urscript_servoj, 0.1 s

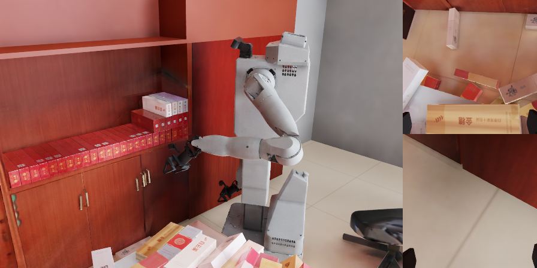R joints -3 -7 -2 7 -4 38 9, 291 -317 -237, 74 1 -67, 1 -100 0, 89. L joints -51 49 30 -127 27 44 6, 384 488 353, 67 9 -73, -28 -88 -38, 88. Torso joints -385. Base. Camera -185 1995 1138, 24 -91 -34, -97 -26 0
servoj([-0.0538, -0.1155, -0.0344, 0.1165, -0.0705, 0.6619, 0.1560]) # right
rq_move(2) # right
servoj([-0.8960, 0.8573, 0.5321, -2.2205, 0.4694, 0.7749, 0.0977]) # left
rq_move(7) # left
set_torso([-0.385])
set_base([0.000, 0.000, 0.0000])

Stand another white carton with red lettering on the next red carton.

rq_move(3) # right
servoj([-0.9172, 0.8462, 0.5550, -2.1948, 0.4413, 0.7768, 0.1134]) # left
rq_move(4) # left
set_base([0.000, 0.000, 0.0004])
